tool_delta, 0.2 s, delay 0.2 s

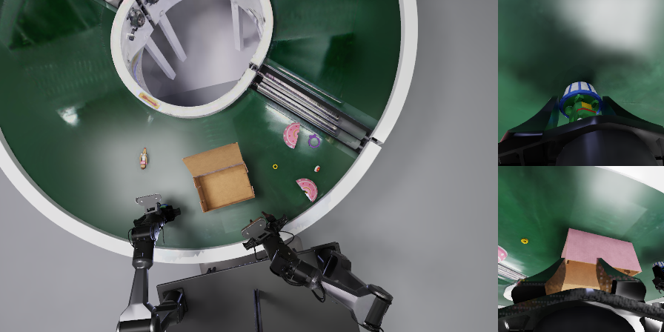R 38 1043 -137, -28 87 40, -82 0 -57, 41. L -308 1141 -118, -10 96 28, -97 -4 -23, 46. Camera 1189, 1 100 4, 100 -1 0

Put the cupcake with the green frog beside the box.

R500500500500500500501 L548467485499501498497
